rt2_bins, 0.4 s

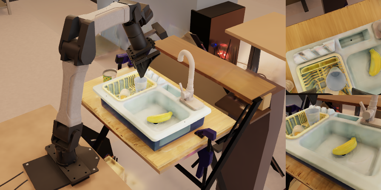R 369 103 158, 33 -14 -93, -34 -94 2, 72. Camera -317 -825 826, 50 66 -56, 80 -61 0

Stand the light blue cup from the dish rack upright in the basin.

0 125 122 106 128 129 128 6
